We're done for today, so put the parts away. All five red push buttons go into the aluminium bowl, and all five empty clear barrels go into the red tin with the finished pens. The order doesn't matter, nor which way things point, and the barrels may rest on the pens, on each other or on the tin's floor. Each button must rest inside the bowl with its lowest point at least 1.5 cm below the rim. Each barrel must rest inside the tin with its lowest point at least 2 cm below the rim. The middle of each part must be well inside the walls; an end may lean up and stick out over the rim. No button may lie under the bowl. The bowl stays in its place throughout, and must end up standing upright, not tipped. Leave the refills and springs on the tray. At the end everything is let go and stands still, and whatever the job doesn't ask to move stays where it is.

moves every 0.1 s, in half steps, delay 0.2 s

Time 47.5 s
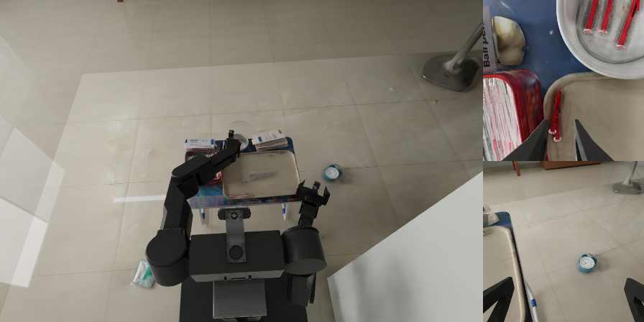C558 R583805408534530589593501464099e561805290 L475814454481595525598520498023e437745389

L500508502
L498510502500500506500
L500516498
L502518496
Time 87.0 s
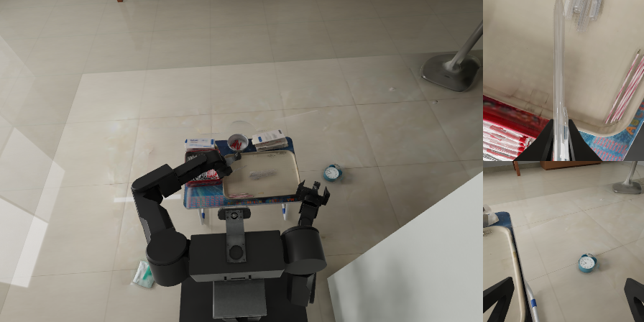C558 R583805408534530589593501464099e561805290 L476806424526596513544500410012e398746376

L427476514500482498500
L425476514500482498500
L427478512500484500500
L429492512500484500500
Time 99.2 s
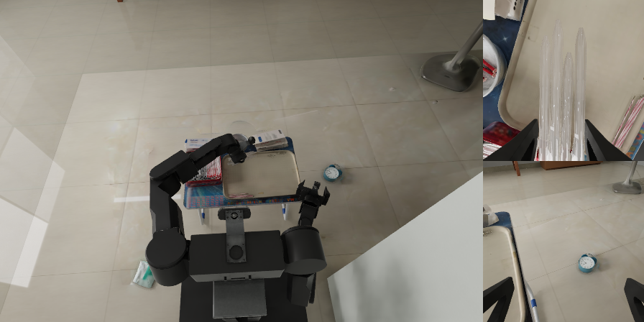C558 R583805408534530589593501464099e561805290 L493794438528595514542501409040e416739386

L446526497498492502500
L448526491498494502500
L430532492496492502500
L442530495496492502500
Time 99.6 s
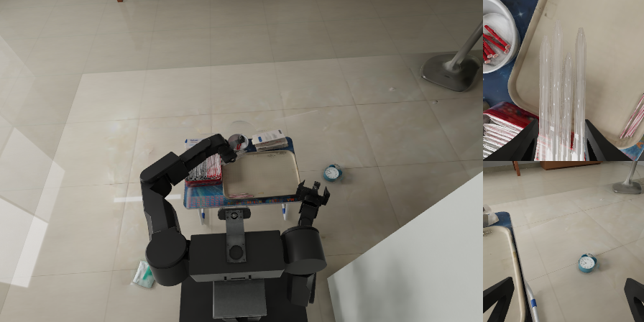C558 R583805408534530589593501464099e561805290 L482795439527595516548501412040e407739383

L446528495496492502500
L446526495498492500500
L428530496498488500500
L440528497496490502500
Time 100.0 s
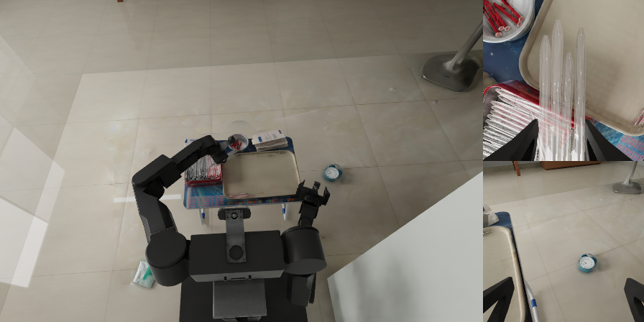C558 R583805408534530589593501464099e561805290 L471797440526595517553501415040e400739380

L446528495496492502500
L448528497496492502500
L426534498496488502500
L438532497496490502500
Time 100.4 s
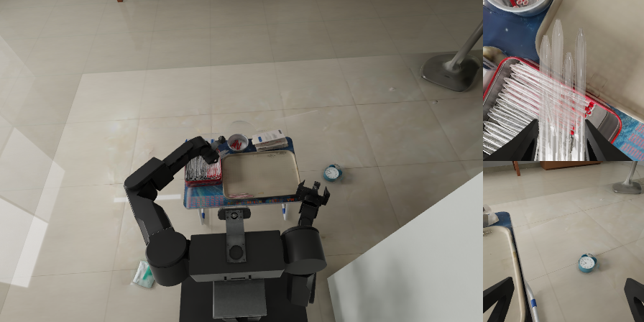C558 R583805408534530589593501464099e561805290 L460799441525595519557501418040e394739376

L444542497496488502500
L452548497496490500500
L452552493496490502500
L448556495496488504500
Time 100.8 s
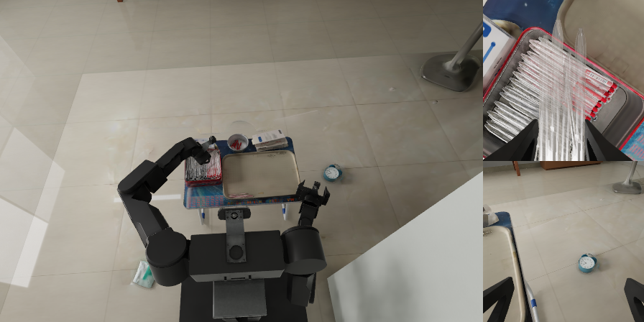C558 R583805408534530589593501464099e561805290 L450802442525595520562501422040e389739373

L464556494496492504500
L478554493496494504500
L482550491496496504500
L491546489496496504500
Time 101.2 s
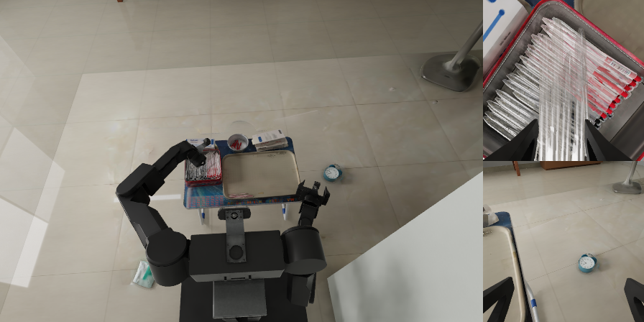C558 R583805408534530589593501464099e561805290 L443808442524595522567500425040e388741371

L493544490496498504500
L495542488
L497540490496498504500
L499542488e508528496
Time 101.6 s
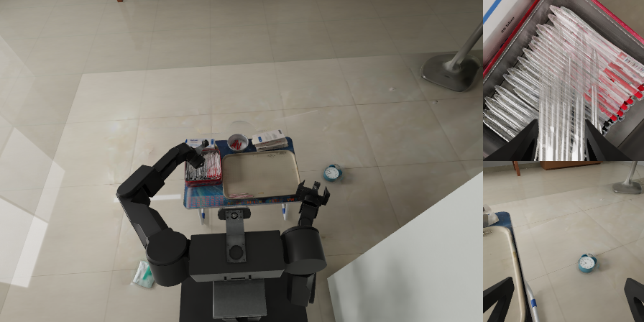C558 R583805408534530589593501464099e561805290 L441811443523595522569500427040e388743370

L503544488e510528497
L509536486494500500514
L507524490496500502512
L506518492498500500508
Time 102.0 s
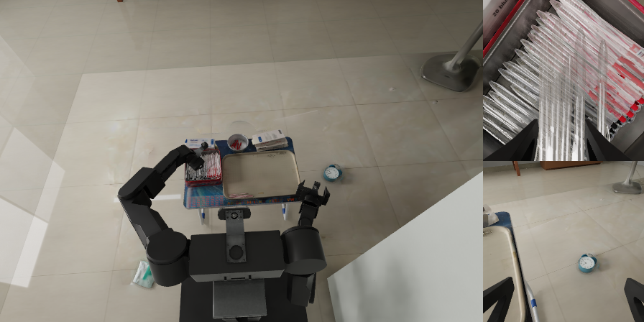C558 R583805408534530589593501464099e561805290 L439816442522595522569501428042e388745370

L506518492
L507518490
L507520490
L506516492
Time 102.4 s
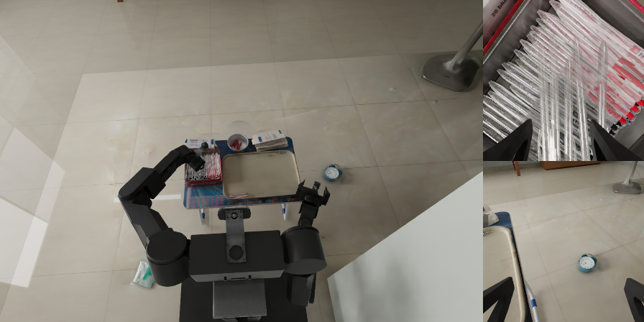C558 R583805408534530589593501464099e561805290 L440816442522595522570500428051e388746370

L504510496
L500504498
L498504500
hold
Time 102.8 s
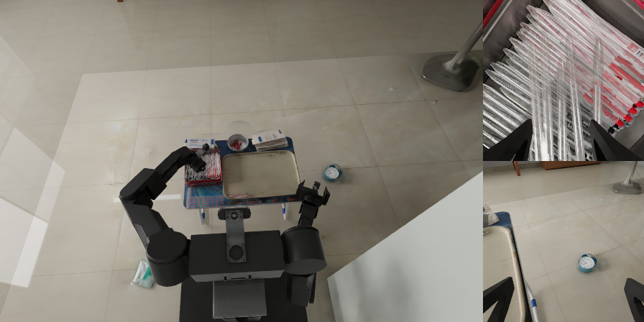C558 R583805408534530589593501464099e561805290 L441818441522595521569500428051e389747370

hold
hold
hold
L502482498
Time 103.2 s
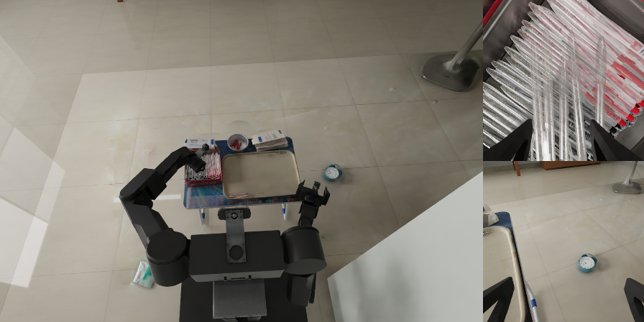C558 R583805408534530589593501464099e561805290 L440818441522595521569500428051e389747370

L500462498
L496426498
L490398495
L463386486506500498500
L452394469508500498500
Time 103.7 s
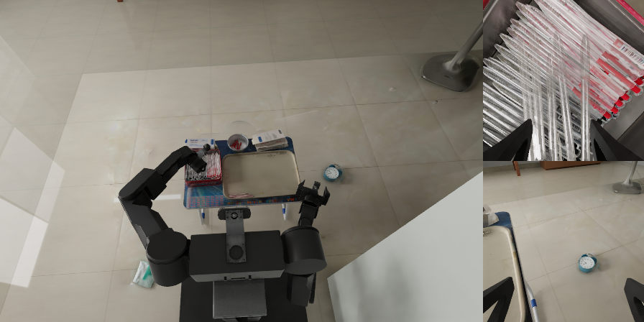C558 R583805408534530589593501464099e561805290 L441814439521596517569498428051e387746368

L465438472
L489468489
L508480502
L508482504
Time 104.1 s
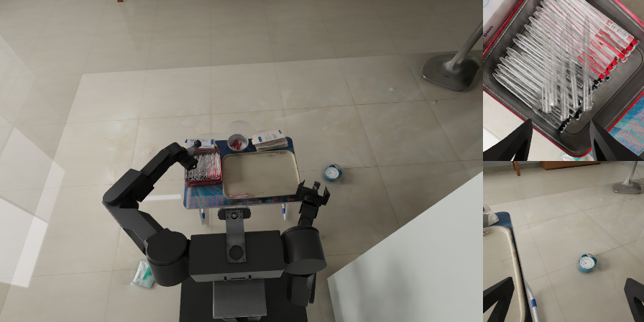C558 R583805408534530589593501464099e561805290 L433800434520596520570500428051e378739362

L508482504
L506484504
L504490504
hold
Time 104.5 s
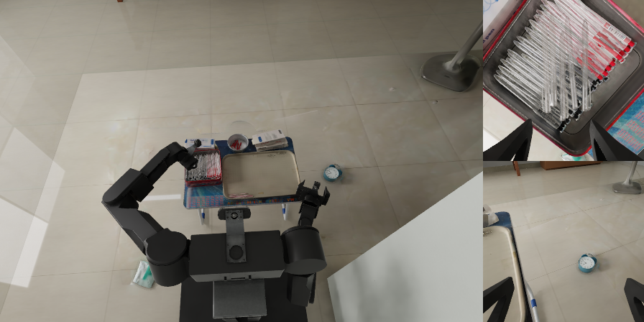C558 R583805408534530589593501464099e561805290 L434799434521596520569500428051e378739362

hold
hold
hold
hold
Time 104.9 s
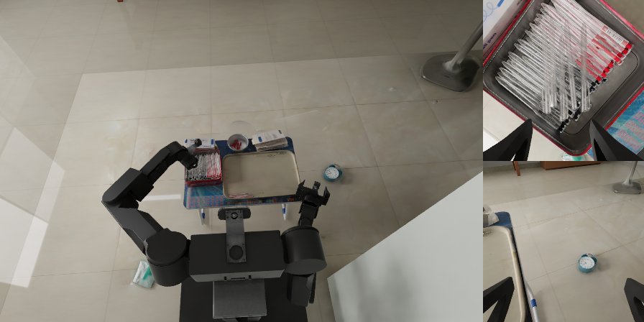C558 R583805408534530589593501464099e561805290 L434798435521595521569500428051e378739362

hold
hold
hold
hold
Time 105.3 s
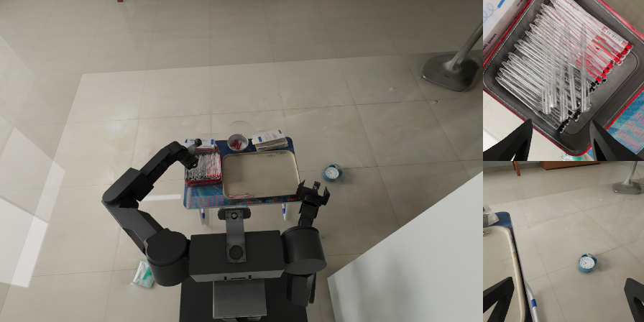C558 R583805408534530589593501464099e561805290 L434798435521595521569500428051e378739363

hold
hold
hold
hold
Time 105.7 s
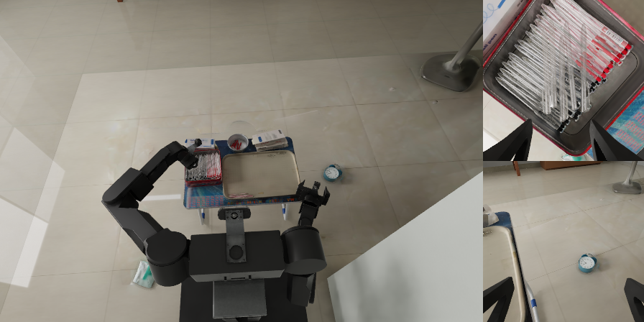C558 R583805408534530589593501464099e561805290 L434798435521595521569500428051e378738363

hold
hold
hold
hold
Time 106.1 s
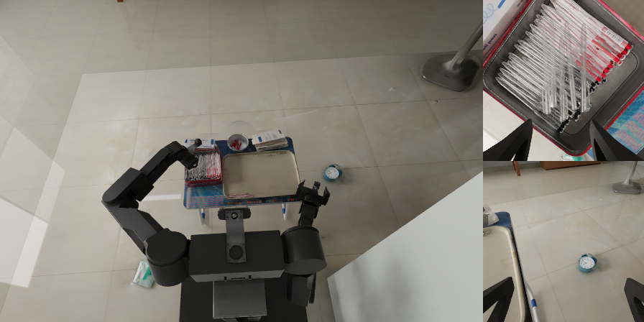C558 R583805408534530589593501464099e561805290 L434798435521595521569500428051e378738363

done
